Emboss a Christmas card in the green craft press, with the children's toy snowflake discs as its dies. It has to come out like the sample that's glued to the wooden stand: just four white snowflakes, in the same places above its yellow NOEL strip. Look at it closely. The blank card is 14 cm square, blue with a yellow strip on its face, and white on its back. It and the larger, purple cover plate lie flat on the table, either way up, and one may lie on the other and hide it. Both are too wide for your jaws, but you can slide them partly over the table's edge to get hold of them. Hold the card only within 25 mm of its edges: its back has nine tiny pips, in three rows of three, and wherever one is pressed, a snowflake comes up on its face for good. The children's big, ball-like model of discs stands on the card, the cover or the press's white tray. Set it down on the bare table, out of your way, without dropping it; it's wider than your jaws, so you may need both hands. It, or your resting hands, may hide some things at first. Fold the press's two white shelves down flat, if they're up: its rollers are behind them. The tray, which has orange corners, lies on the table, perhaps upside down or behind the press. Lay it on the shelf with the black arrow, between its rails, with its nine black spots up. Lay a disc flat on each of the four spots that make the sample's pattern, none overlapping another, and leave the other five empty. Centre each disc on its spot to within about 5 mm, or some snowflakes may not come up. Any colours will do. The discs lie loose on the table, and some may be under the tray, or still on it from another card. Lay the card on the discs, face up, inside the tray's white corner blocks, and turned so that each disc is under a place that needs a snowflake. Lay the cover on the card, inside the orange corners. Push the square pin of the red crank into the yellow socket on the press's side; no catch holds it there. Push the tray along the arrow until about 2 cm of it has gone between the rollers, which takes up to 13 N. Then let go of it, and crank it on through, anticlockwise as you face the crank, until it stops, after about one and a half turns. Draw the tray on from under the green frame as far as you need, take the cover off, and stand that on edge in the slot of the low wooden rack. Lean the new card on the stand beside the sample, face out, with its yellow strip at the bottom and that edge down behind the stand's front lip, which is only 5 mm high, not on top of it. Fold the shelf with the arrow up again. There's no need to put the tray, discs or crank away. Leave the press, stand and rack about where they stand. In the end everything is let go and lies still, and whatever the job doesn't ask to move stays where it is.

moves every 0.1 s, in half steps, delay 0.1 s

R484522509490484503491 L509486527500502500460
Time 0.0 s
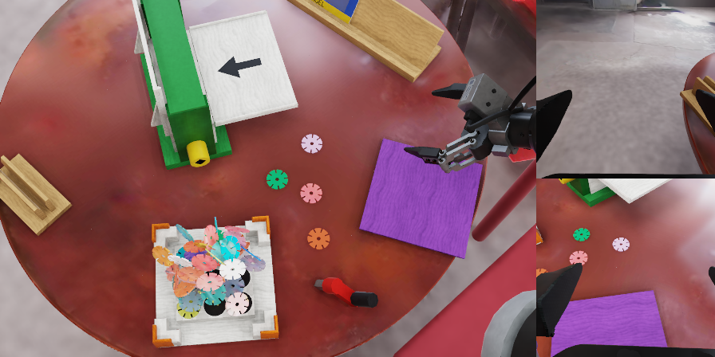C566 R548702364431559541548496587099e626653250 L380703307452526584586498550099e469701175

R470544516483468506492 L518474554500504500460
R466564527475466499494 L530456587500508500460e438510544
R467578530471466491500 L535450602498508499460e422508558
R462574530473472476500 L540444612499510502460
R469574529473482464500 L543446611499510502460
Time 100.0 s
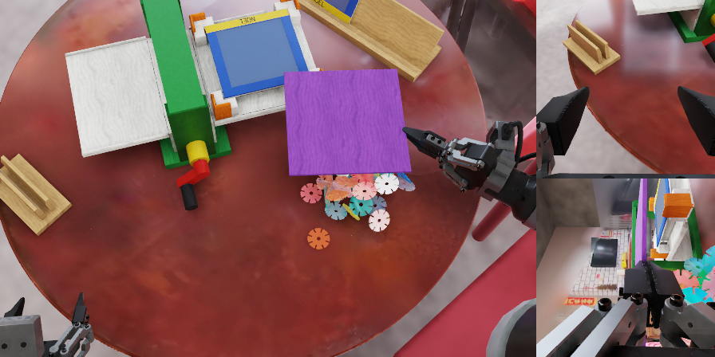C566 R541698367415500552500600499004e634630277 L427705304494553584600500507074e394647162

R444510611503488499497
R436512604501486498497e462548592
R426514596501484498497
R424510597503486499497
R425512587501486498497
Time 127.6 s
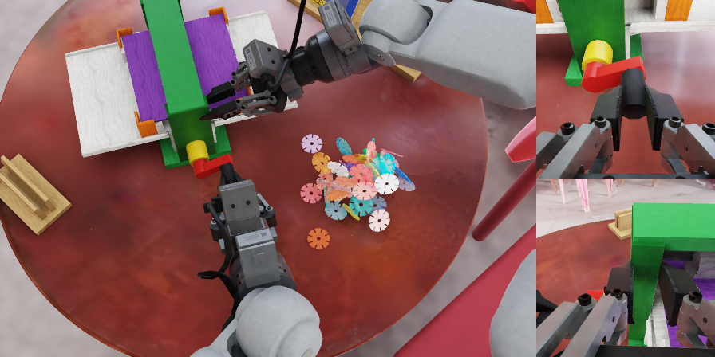C566 R471706371409535478476500597021e599639334 L481721354479545587597500523020e437695223

L470468495
L464476493
L461482491e462484494
L456492491e460482493
L454500491
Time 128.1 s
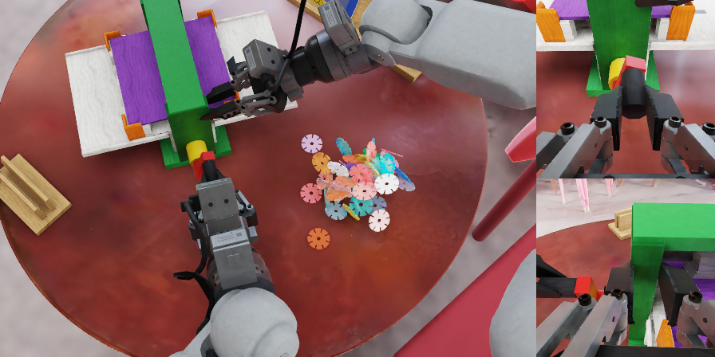C566 R471706371409535478476500597021e599639334 L474717352480544587597500523020e431694221

L456510491
L456516491
L458526492
L461534491
L470540495
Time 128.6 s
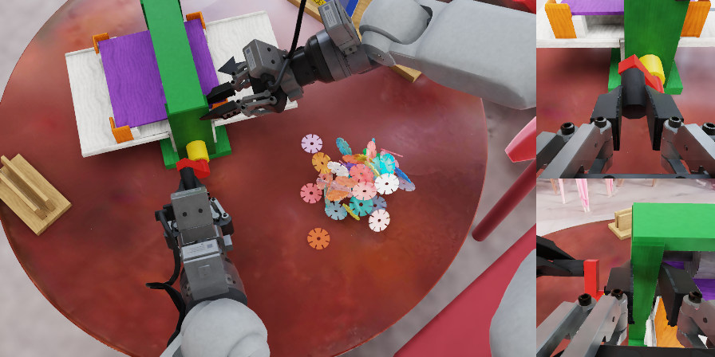C566 R471706371409535478476500597021e599639334 L466719350480543588597499523020e425691217

L476544495
L486544497
L494544500
L502542501
L507542503
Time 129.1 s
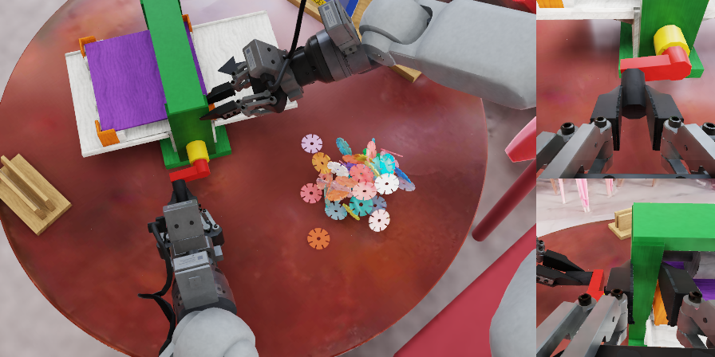C566 R471706371409535478476500597021e599639334 L463728350479544588597500523020e424692214

L514538503
L517534505
L523530507
L528526506
L529518507
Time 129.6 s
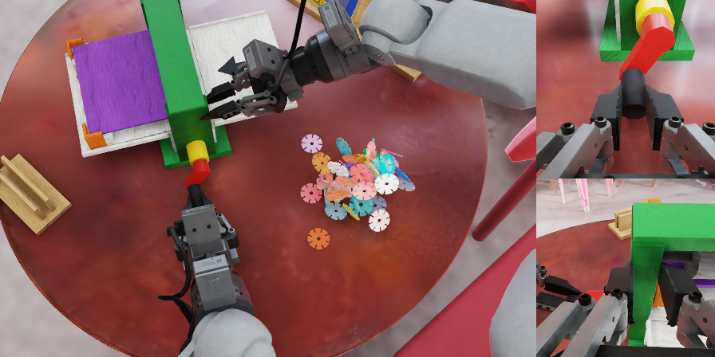C566 R471706371409535478476500597021e599639334 L470736352479543588597500524020e430694217

L531514508
L533506509
L533502509
L533494509
L535486509
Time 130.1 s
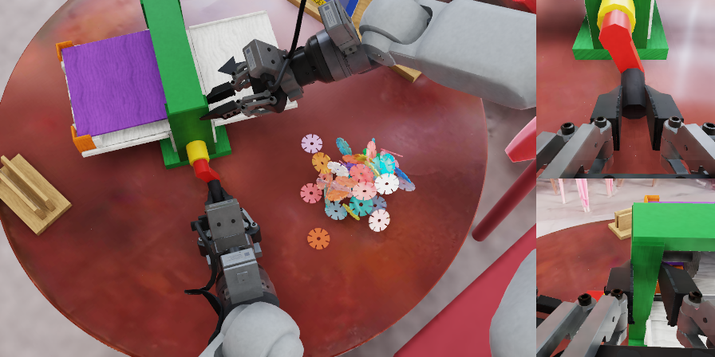C566 R471706371409535478476500597021e599639334 L476735353478543587597500525020e435695221

L533478509
L531470508
L526462506
L520454504
L510454502501500498527
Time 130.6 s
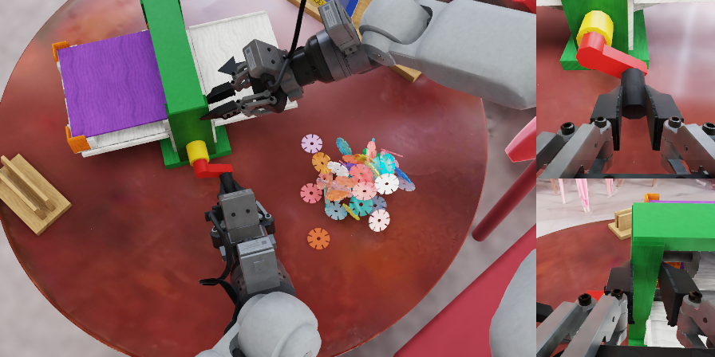C566 R471706371409535478476500597021e599639334 L481730354478545587597501524020e438696223

L502458501501500498527
L501478503503500499523
L500500500503500499507
L501508498e492496503
L499506497e492496505
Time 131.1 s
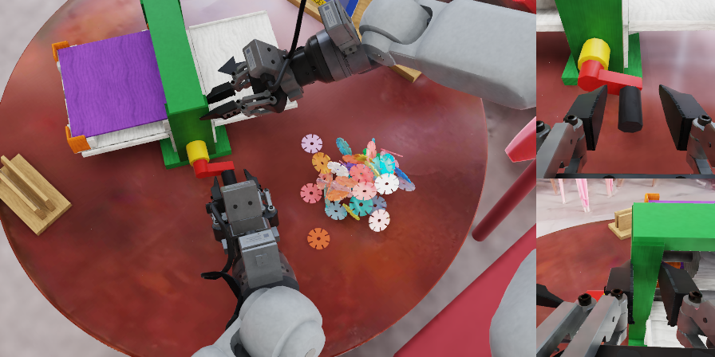C566 R471706371409535478476500597021e599639334 L482724355478544587597500524045e438695224

L496502500
hold
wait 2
R501500498500500500520 L497478490499500497500
R501500498500500500520 L496452483500500496500
R519494505500500500517 L466442500511502472500
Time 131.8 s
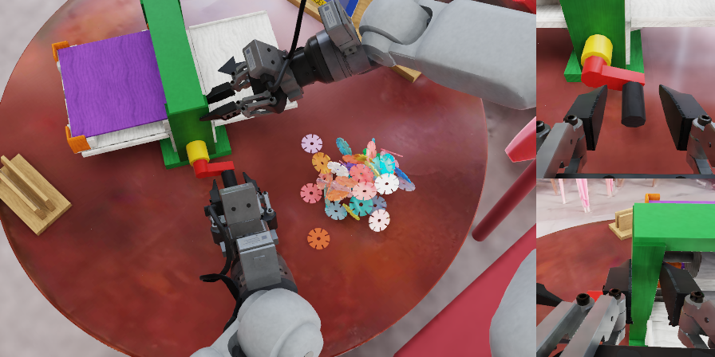C566 R471706370409535477476500597029e600639333 L481723353479545587597499524045e435695223

R540486520500502500505 L436452516518504449500
R557484531503504499461 L408464520517498445477
R563484535503506499461 L423462521518500443477
R578504548502520501473 L436478516519498441484
R589520565503534503492 L439488513518492443495
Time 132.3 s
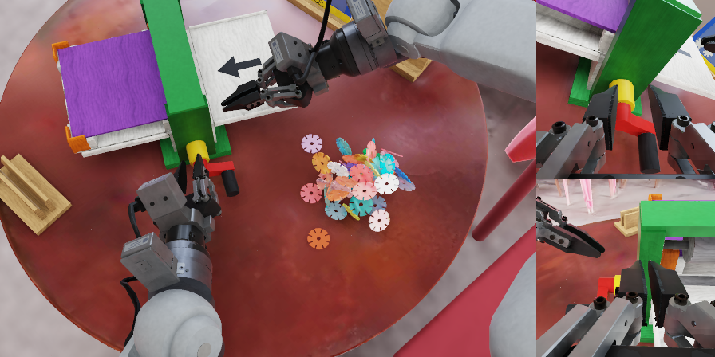C566 R483703374407533482481500598000e605633331 L465712358502534594583447518024e425693209

R602536557501536498500 L456504509516492442500
R604540553501536498500 L456508509516490442500
R593532543501530498500 L456512509515490444500e542522465
R581530529501524496500 L456512509515492444500e547524473
R565538547501524496500 L457510507516492442500
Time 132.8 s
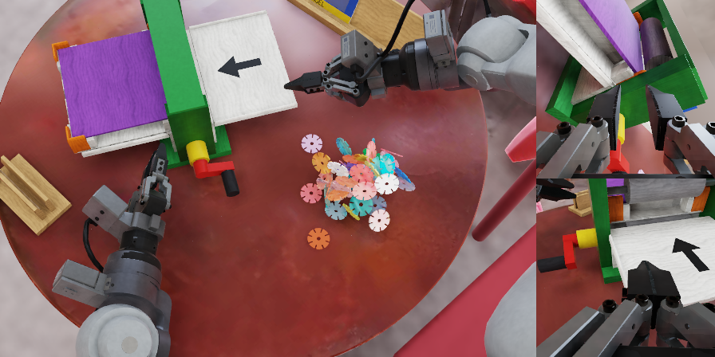C566 R504710384406533506507500600000e613627326 L457711360510517598546412510023e429696199

R560554562501526496500 L457512507514490441500
R531566581501524496500e486566499 L465514508511492449500
R506574590501518496500e471596502 L469512507512494458500
R494554588504516501500 L481508504507496477500
R504542579503514499500 L494510500
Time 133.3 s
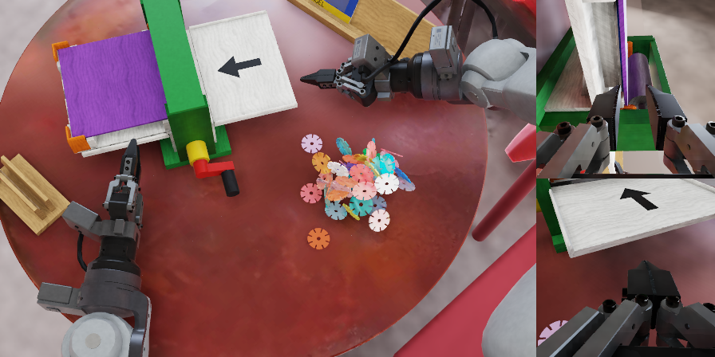C566 R509727400409534523524501597000e610637325 L448712363507499600501400499023e438700198

R508518550503508497500 Le487496501
R510500530503506497500 Le487496501
R512494520
R508494514
R508496514
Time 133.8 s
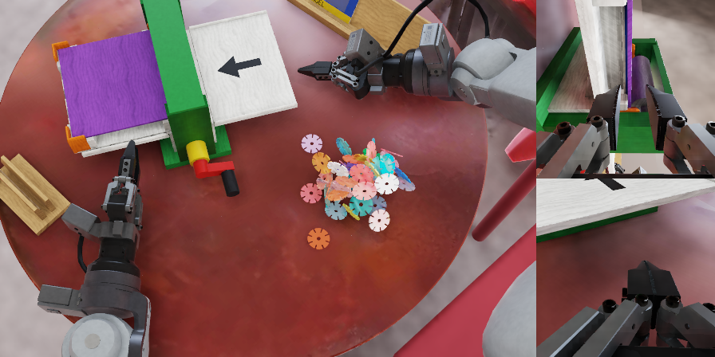C566 R509730404410535525527500596000e606643326 L448712363507499600500400499023e438699199

R508496514
R509496514
R509496514
R508496514
R508496514
R509496514
R508496514
R508496514
R486496509 L500502517500500500495
R464496505502502501500 L500504534500500500495
R449490499 L501500537
R451488500 L501504530
R476460508 L502504522e484492524
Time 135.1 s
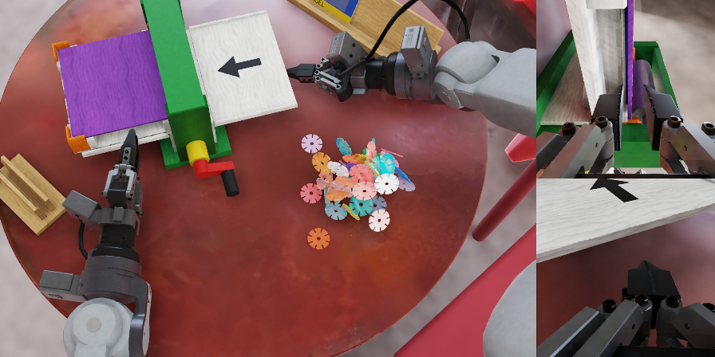C566 R500729403410535526528501596000e606643326 L447713369507499600500400499019e438699204

R496436509 L505502519e481492521
R506424517 L502502516
R495420513e525464490 L502500516
R484420509e521468491 L503498510
R480420507 L502498505
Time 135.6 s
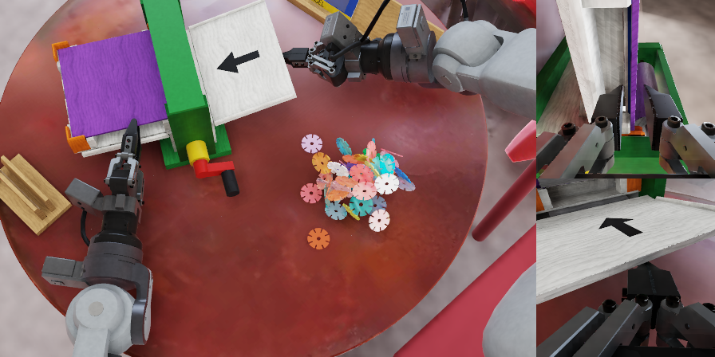C566 R498714403410536525528501596000e610635326 L448713373507499600500400499019e435698209

R473426502 L502502501500500500482e479492505
R467428502 L502500501500500500482e476490506
R459432501 L502500501499500502490
R455436500
R449442497 L492498499
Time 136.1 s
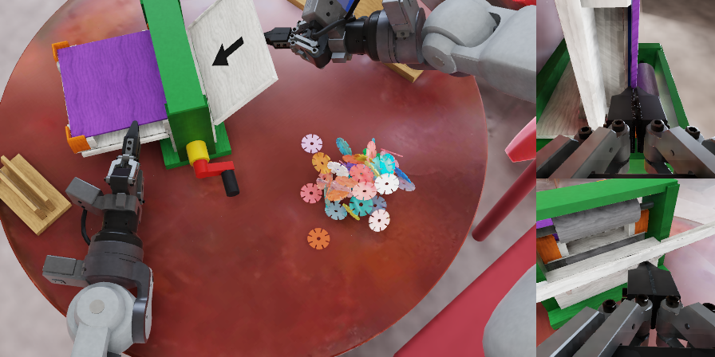C566 R490701401410536526528501596000e612630325 L448713373507499600500400499004e433697209

R446448496 L484498496
R441456496 L474498494e474488494
R439462496 L468498494e472488495
R446472496 L464500493
R451478498 L469500492
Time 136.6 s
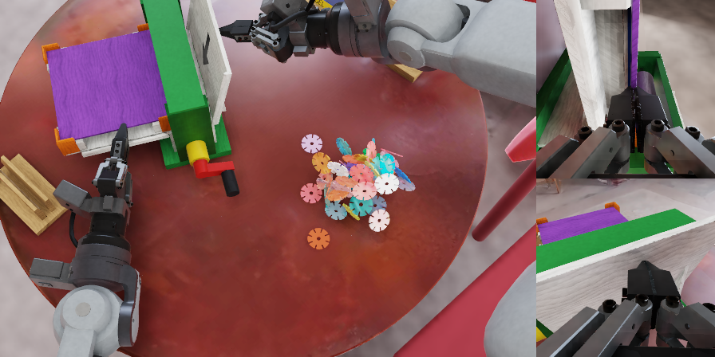C566 R475693397410535526528501596000e610632327 L443713371507499600500400499004e429695208

R474484505e491524501 L478500496
R495486509e499514497 L489498500
R529490520 L499494502
R551494524 L499488502
R541496527 L500478500
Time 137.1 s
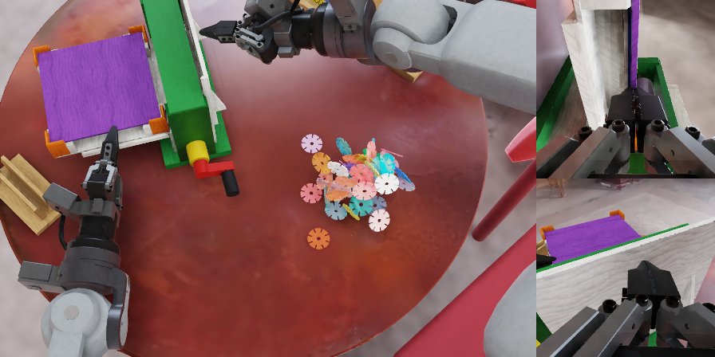C566 R475690396409534525526501596000e610634327 L440713371507500600500400500004e427694207

R520498521 L500468500
R508496514 L501460503e483492500
R508496514 L501456503e483490500
R507496516 L504472501
R507496516 L504486501
